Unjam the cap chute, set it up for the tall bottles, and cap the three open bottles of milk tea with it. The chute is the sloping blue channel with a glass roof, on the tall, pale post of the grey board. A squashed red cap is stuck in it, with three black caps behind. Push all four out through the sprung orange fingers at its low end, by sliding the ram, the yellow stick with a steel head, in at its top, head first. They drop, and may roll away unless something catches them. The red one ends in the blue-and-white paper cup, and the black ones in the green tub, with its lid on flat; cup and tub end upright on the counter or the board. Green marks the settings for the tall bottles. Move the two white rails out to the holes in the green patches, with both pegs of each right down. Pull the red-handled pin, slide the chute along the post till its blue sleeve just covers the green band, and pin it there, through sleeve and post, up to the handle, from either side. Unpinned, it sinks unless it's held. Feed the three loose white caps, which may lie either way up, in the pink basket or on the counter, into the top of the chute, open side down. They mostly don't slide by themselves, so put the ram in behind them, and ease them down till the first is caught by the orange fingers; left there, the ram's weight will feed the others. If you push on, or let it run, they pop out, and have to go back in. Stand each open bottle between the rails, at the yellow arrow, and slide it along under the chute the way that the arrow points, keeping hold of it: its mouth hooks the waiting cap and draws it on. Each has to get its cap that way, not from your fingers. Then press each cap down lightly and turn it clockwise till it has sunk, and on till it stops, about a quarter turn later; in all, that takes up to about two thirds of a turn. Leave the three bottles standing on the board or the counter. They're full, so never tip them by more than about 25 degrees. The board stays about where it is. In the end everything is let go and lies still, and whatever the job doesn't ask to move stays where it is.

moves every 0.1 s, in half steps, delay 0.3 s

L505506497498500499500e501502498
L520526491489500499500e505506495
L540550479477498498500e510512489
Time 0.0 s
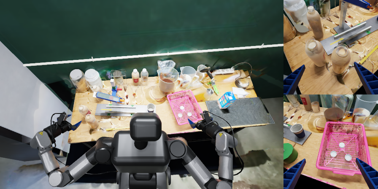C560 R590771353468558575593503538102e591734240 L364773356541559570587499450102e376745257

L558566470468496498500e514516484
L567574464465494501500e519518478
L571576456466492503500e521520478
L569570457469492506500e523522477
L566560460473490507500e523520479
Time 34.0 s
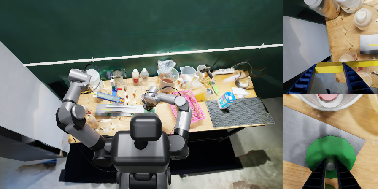C560 R509829396498600504594500534018e559734359 L370745404458586528589545495055e403676321

R502504499500500500518
R502500499500500500512
hold
hold
hold
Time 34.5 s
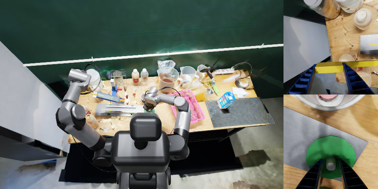C560 R509831396498600504594500534034e559734359 L370745404458586528589545495055e403676321

hold
R501462502
R500424500
R498404507
R497406505
R497444505e498456499
R497480505e494474500
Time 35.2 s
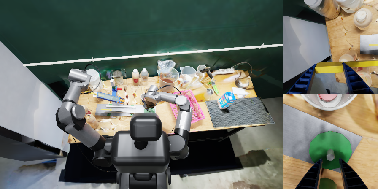C560 R510822395499600503594500534034e560730359 L370745404458586528589545495055e403676321

R504500501
hold
hold
hold
hold
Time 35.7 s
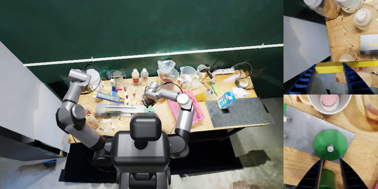C560 R510813395498600504594500534034e561722358 L370745404458586528589545495055e403676321

R502500501e502498499
R513502501504494501500e517498495
R526506497509488502500e539498490
R537512490509482504500e555498481
R543512482512478505500e568498474
R547512473514476507500e580496464
R541510460515472509500e583494455
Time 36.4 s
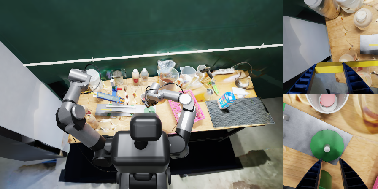C560 R513813396497600509592500540034e567722356 L370745404458586528589545495055e403676321

R535506445515468510500e582492449
R526500433513468511500e580490442
R517494425511470511500e571490440
R506490422512470513500e562488438
R500486423509474512500e553488441
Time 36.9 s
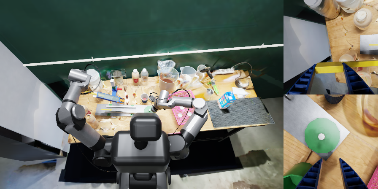C560 R522815387485597521578499562034e586720346 L370745404458586528589545495055e403676321

R498488428507478511500e541488450
R494488446506484509500e529490461
R499494465503490503500e517494477
R498498484e506498490
hold
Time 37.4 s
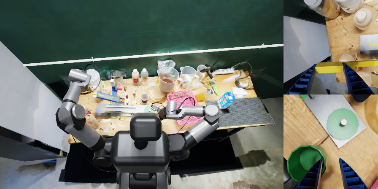C560 R523811370469592525562499579034e599717333 L370745404458586528589545495055e403676321

hold
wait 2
R503518503500502500500e499510504
R505560505500506500500e496536516
R503592495498506501500e491556521
R502582483496504501500e492550517
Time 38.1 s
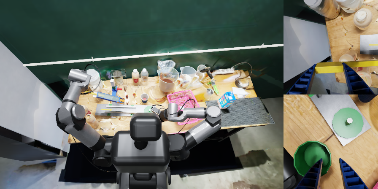C560 R522811367468591525559499580034e601717331 L370745404458586528589545495055e403676321

R500542485e496524507
R500512494
hold
hold
hold
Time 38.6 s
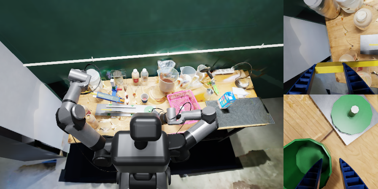C560 R523826366468591526562499578034e599725334 L370745404458586528589545495055e403676321

R500500500498500501466
R500500500498500501466
R501500502500500500480
hold
hold
hold
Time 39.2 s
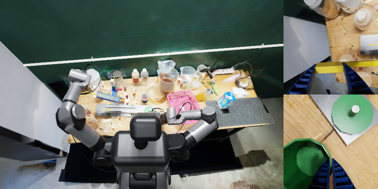C560 R523826366468591526562500578005e599725334 L370745404458586528589545495055e403676321

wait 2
R497462503
R493426506
R482414519
R477424523
R473424524
R472422526
R483450521
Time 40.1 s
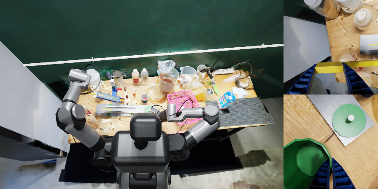C560 R521814367468592524563501578005e599718333 L370745404458586528589545495055e403676321

R492480510
hold
hold
R495500505e494500508
R485500523500504500496e483502521
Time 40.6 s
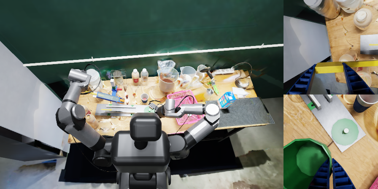C560 R517802371468591526562500578005e597713335 L370745404458586528589545495055e403676321

R471500545500508500496e467506538
R455500564500510500496e450510553
R440500578500512500496e434510563
R425496584500516500496e416508566
R412496583502518499496e403508565
R403496577502516499496e393506557
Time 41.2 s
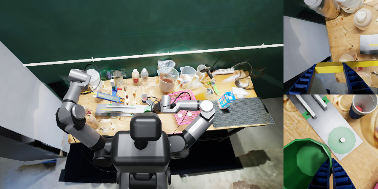C560 R510803381470591527567500574005e589714342 L370745404458586528589545495055e403676321

R398494566500516500496e387506549
R399492556500518500496e387504536
R402492543502516499496e391504525
R409494530502514499496e400502514
R425496520502510499496e417502506
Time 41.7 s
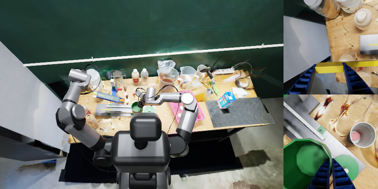C560 R487802400475592531578500562005e564716357 L370745404458586528589545495055e403676321

R443496513502508499496e438502502
R467496507e465502499
R486498502e487500499
hold
hold
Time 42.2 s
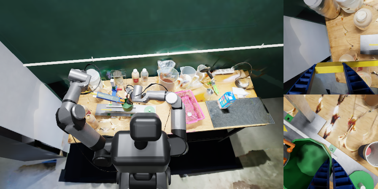C560 R468801406479591535584499554005e542717360 L370745404458586528589545495055e403676321

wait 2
L510506499
L520512499
L526514497
L526512497
L526514497
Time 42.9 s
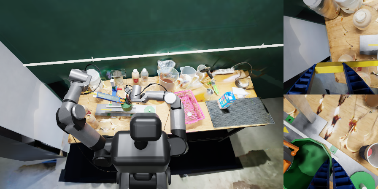C560 R467801406479591535584499554005e541717360 L371745404458586528589545495055e404676321

L527514499
L516508498
L514508498
L520512499
L526514497
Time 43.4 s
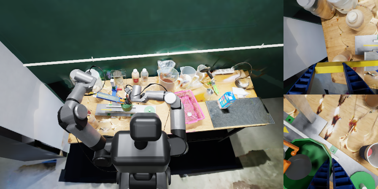C560 R467801406479591535584499554005e541717360 L378749404458586528589545495055e407675321

L524514498
L522514498
L520514499
L518514497
L515512496
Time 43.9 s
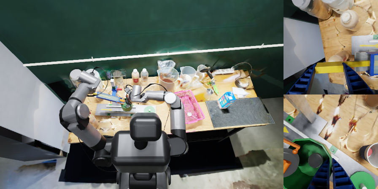C560 R467801406479591535584499554005e541717360 L383751404458586528589545495055e409674322

L514510496e495504503
L512510499e493506504
L512512499
L510510497
L508508498
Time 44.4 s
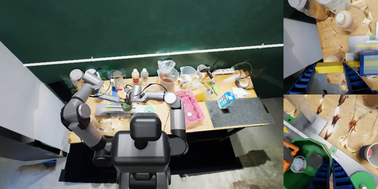C560 R467801406479591535584499554005e541717360 L388753404458586528589545495055e410674322

L510508497
L508508498
L508508498
L508510498
L508510498e490506503
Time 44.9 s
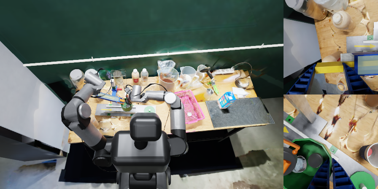C560 R467801406479591535584499554005e541717360 L390754403458586528589545495055e411674323

L508508498e488506503
L507508496
L505508497
L506508498
L506508500
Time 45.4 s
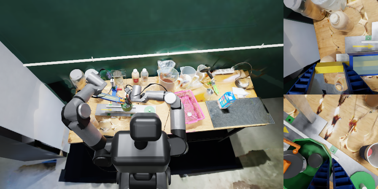C560 R467801406479591535584499554005e541717360 L393756403458586528589545495055e410674323

L506506498
L501504498
L499504498
L499504498
L499504498
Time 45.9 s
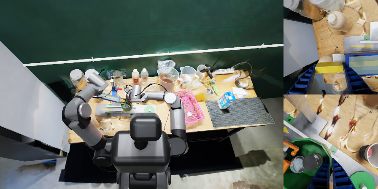C560 R467801406479591535584499554005e541717360 L394757403458586528589545495055e411674324

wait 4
R510504497500498500496e513502501
R532514489496490501496e544504501
R564526477495480503496e581510499
R589538462493474504496e611514491
R601544444491470504496e623518480
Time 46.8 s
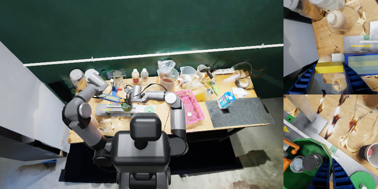C560 R468801405478591534583500556005e544717359 L394757403458586528589545495055e411674324

R601540430491470506496e624516467
R590534425493474506496e612512460
R570526430495480505496e587508460
R544516453497488505496e553506474
R520508480e524502488
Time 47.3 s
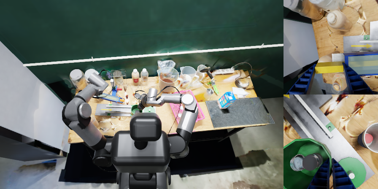C560 R490809393466591522565506575005e569720356 L394757403458586528589545495055e411674324

R505504495
hold
hold
hold
hold
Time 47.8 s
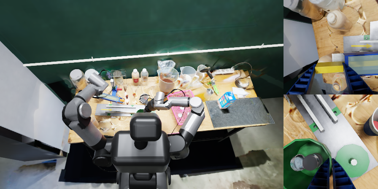C560 R497812386462591518559509580005e581721350 L394757403458586528589545495055e411674324

hold
R516508492499496498496e513502493
R554522469505486497496e546510471
R592538442509476496496e580514442
R607544418509472494496e590512425
R593536413507476494496e577504424
R559520433503484497496e549500444
R525508469499494498496e521500476
R504502493
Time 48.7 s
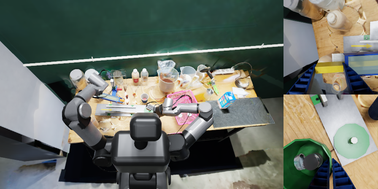C560 R515819374462591518543500590005e594723340 L394757403458586528589545495055e411674324

hold
hold
hold
R498512501
R498524501
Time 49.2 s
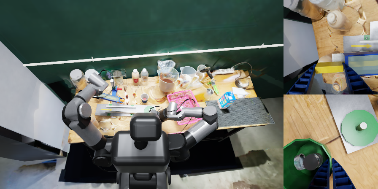C560 R520820368463591517539499592005e599723334 L394757403458586528589545495055e411674324

R499528498
R501518498
R499510498
R498510501
R499508498500500500531
R499502498498500501531
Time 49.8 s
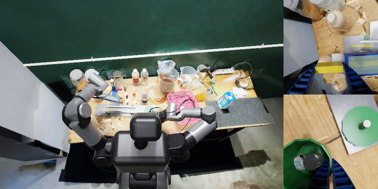C560 R520825368463591517539499592005e599726335 L394757403458586528589545495055e411674324

R499500498498500501521
hold
hold
hold
hold
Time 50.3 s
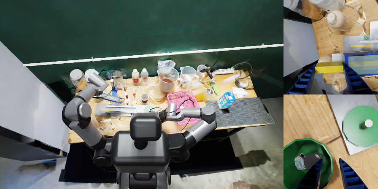C560 R520826368463591516539500592034e599726335 L394757403458586528589545495055e411674324

R500456500
R500410500
R500432508
R500478508
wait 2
R495500514497500495500e486502518
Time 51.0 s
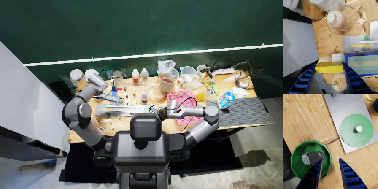C560 R520814368462591516539499592034e599720333 L394757403458586528589545495055e411674324

R479494537490502486500e454506554
R466484544490502486500e444504562
R474486528497498495500e467500533
R492496508
hold
hold
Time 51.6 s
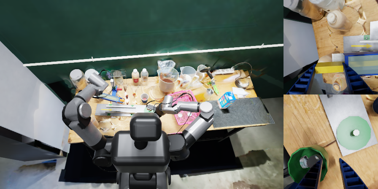C560 R516813373469595511540502592034e593721341 L394757403458586528589545495055e411674324

hold
R498502509e495502505
R496508530501502496500e484510517
R492518554502502491500e467522532
R483524569502502491500e453530539
R480528572500502492500e443536542
